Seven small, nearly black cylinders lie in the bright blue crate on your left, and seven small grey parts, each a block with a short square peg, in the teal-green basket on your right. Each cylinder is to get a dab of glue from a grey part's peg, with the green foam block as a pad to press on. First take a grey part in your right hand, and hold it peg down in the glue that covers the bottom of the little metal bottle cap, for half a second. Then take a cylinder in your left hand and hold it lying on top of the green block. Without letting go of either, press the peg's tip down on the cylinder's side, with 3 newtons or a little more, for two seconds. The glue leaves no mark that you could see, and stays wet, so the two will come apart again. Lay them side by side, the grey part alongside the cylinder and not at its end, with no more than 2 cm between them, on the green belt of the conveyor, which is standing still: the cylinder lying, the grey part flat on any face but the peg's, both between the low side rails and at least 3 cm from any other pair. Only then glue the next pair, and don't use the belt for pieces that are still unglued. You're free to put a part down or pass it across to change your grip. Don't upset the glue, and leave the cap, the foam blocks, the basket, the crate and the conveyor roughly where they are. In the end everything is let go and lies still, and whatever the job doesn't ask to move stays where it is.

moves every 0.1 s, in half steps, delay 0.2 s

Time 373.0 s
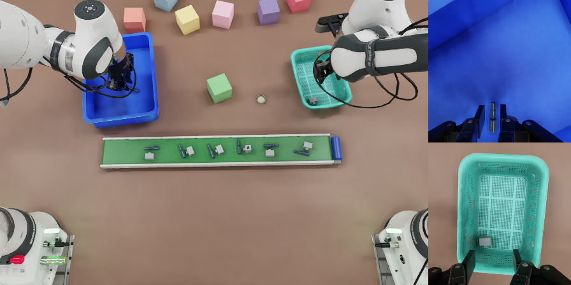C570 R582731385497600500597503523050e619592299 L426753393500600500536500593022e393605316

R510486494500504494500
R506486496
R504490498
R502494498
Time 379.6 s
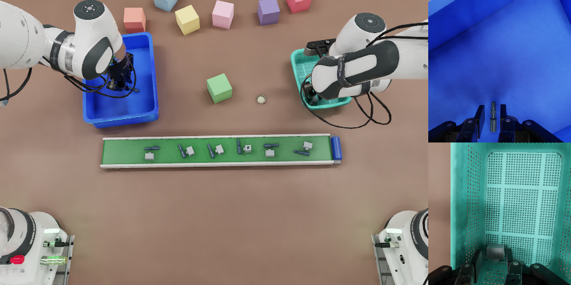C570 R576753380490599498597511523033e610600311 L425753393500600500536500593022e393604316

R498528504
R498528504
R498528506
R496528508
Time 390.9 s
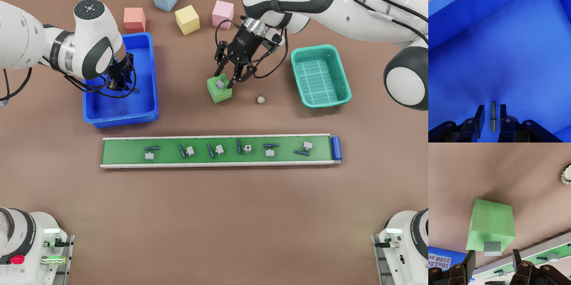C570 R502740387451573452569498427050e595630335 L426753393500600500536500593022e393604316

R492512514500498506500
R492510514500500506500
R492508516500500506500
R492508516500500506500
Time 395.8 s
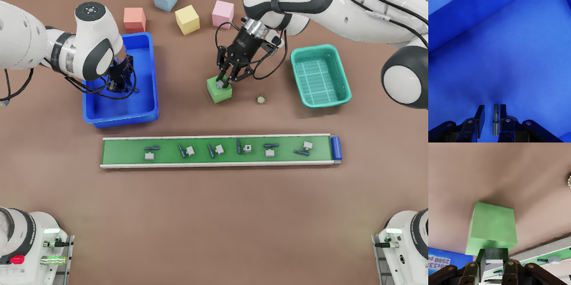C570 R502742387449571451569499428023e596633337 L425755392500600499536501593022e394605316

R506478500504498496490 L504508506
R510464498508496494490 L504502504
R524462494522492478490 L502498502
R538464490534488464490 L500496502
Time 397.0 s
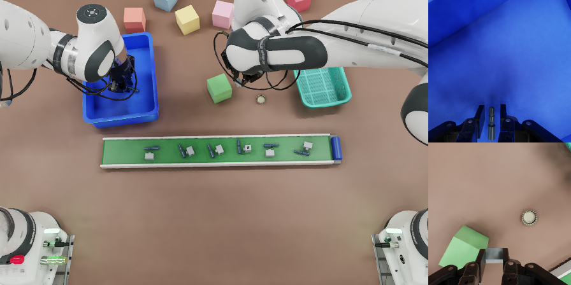C570 R517736385499600495583498444023e589611313 L425757393500600500536500593022e394606318

R552496484572482464490
R548498486572482466490
R538516486566484474490
R528532488560484478490
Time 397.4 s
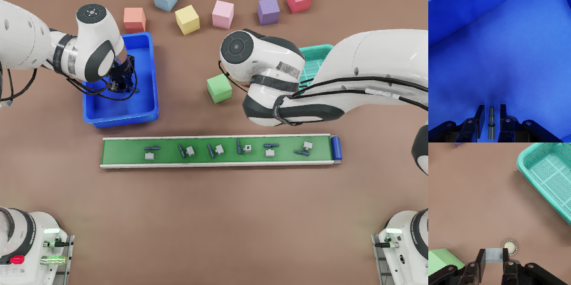C570 R528736383521592534588497453023e586606299 L425757393500600500536500593022e394606318

R514552496544488486490
R500568506532490492490
R486568516522494496490
R478564522516496500490
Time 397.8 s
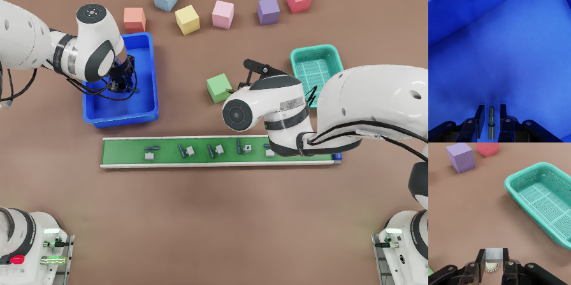C570 R537741379529575560591497459023e581607290 L425757393500600500536500593022e394606318

R474548522512496502490
R468536522510496504490
R464522522510496504490
R464512522510498504490
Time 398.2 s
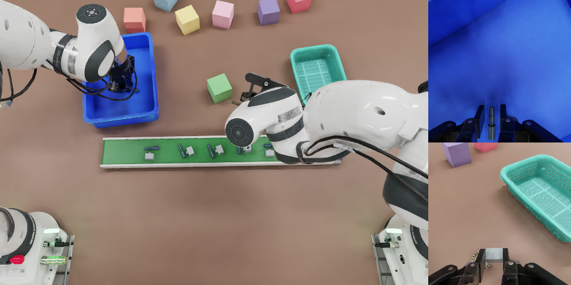C570 R539749378530573561591496459023e576611289 L425757393500600500536500593022e394606318

R464508520510498504490
R464506520510498504490
R466506520510498504490
R466506518510498504490
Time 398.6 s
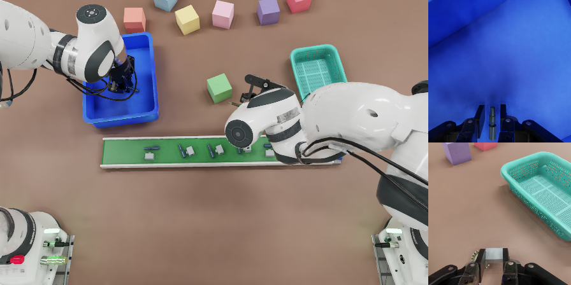C570 R539751379530573562591496459023e575613289 L425757393500600500536500593022e394606318

R470508516508496504490
R478508512506498502490
R490506508
R498500504
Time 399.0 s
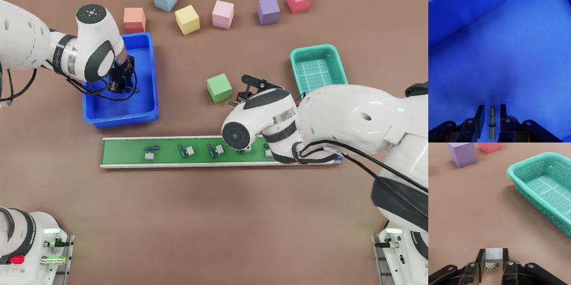C570 R535751380529571564592499460023e573614289 L425757393500600500536500593022e394606318

hold
R502494498
R502494496
R502494496
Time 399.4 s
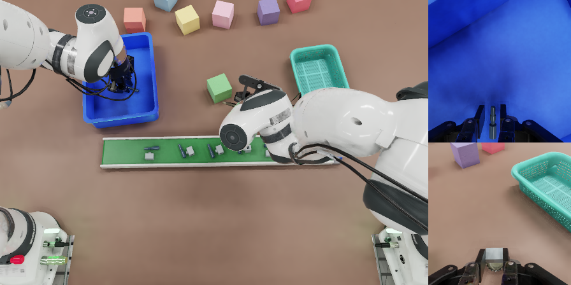C570 R534752382529570565592500460023e571616288 L425757393500600500536500593022e394606317

R502496494
R502496494
R502496494
R504496496
R504496496
R504496496
R504496496
R506498496
R506498496
R506500496
hold
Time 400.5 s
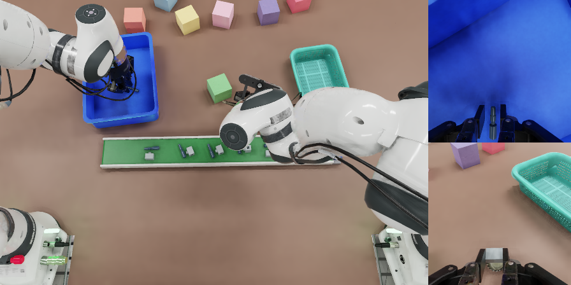C570 R534751381528570565592500460023e572616288 L425757393500600500536500593022e394606317

hold
hold
hold
hold
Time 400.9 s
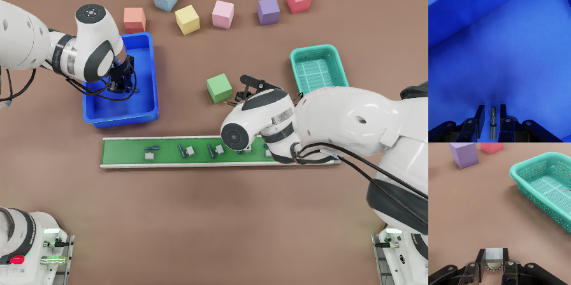C570 R535752381528571565592500460023e572615288 L425757393500600500536500593022e394606317

R498502502
R496502502
R496504502
R496506502
R496506502
R496506502
R496506502
R496506502
R496506502
R496506502
R496506504
R498506504
R498504504
R498504504
R498504504
R498504504
R498504504
R498504504
R498502502
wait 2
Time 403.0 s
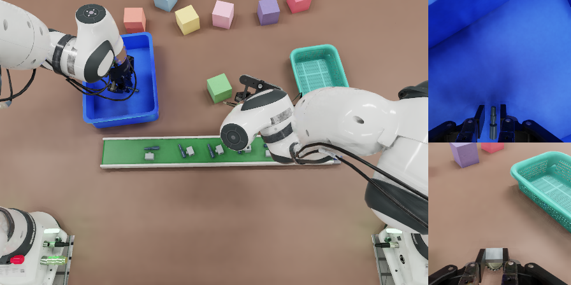C570 R534752381528570565592500460023e572616289 L425757393500600500536500593022e394606317

hold
R500500498
R500502498
R500504498
R500508496
R502510496
R502512498
R500512498
R500512500
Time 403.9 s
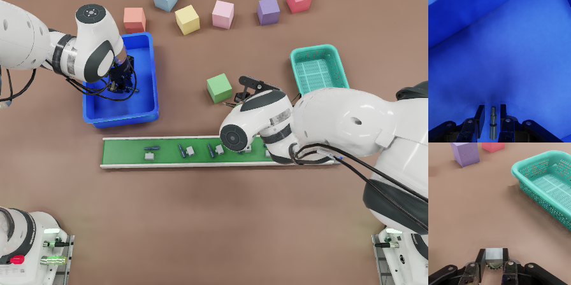C570 R534753381528570565592499460023e571616289 L425757393500600500536500593022e394606317

R498510500
R498510500
R500508498
R500508498
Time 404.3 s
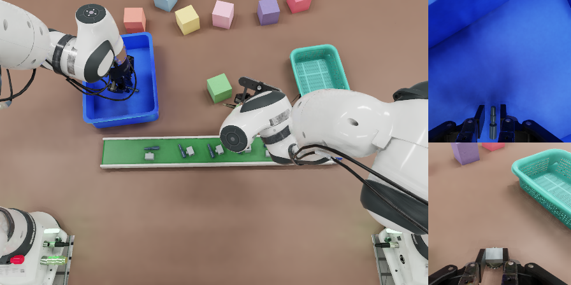C570 R534754381528570565592499461023e570617289 L425757393500600500536500593022e394606317

R500508498
R500508498
R500506498
R500506498
R500506498
R500506498
R500506498 L500500500498500500478
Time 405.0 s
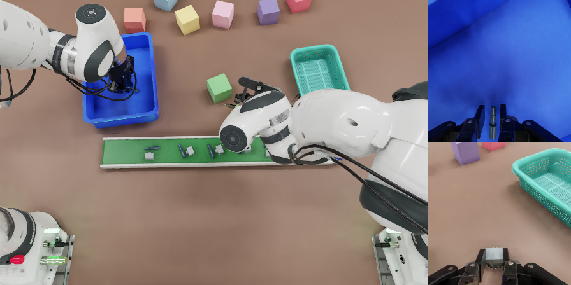C570 R534754381528570565592499460023e570617289 L425757393500600500536500593022e394606317

R502506496 L500500500498500500478
R502506496 L502500502500500500480
R502506496 L500502502500500500492
R502506496 L500502502500500500492
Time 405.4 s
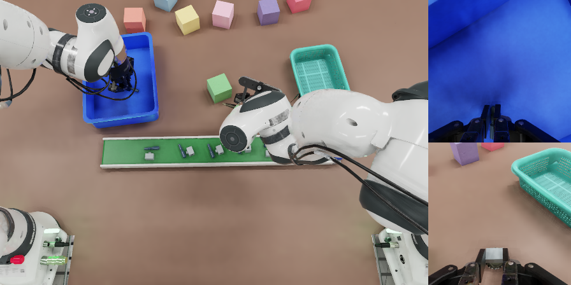C570 R534754381528570565592500460023e570617289 L425756393500600500536500593008e394606317

R502506496 L500502500500500500492
R502506496
R502506496
R502506496
R502506496
R502504498
R500504498
R500490498
R500478498 L500500500
R500464498 L500492500
R500452498 L500482500
R502444498 L500458500
R504438496 L500434500
R506432496 L512398498500506500492
R508428494 L524370494502512502492
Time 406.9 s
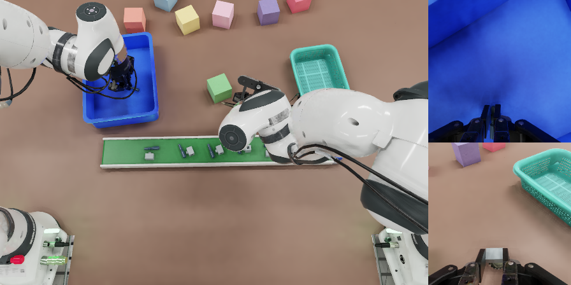C570 R532752381527571565592502460023e571616289 L426755394500600499536501593008e393605316

R496426486 L564368492502532502492
R484424478498498494490 L596378490504550504492
R462424468500494492490 L634414490504568506492
R444426460502490492490 L660450493506578506492
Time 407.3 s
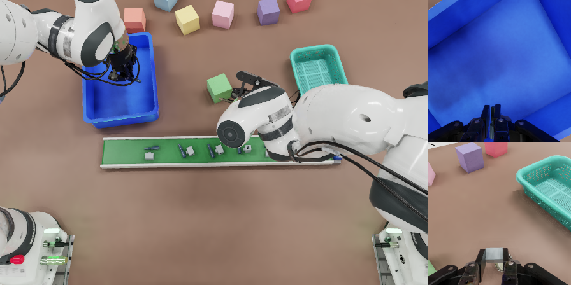C570 R530747382527570566592503460023e573614288 L434738394502600499546501589008e392601310

R432428456502480492490 L674480499506584508492
R430430456504472492490 L678502507506586508492
R432430460504464492490 L680514515508588508492
R432426466506458492490 L680518523508588508492
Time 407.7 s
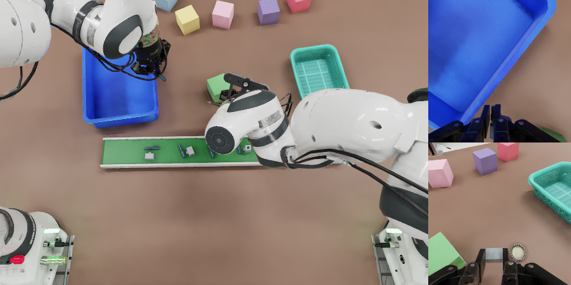C570 R519741377522569569594503467023e574612285 L460730389501600500578499563008e397602309

R434426470504456492490 L672520525508582508492
R436428472502454494490 L664520527508578506492
R446432476502460494490 L630530528508562506492
R456438478502464494490 L600540528508548506492
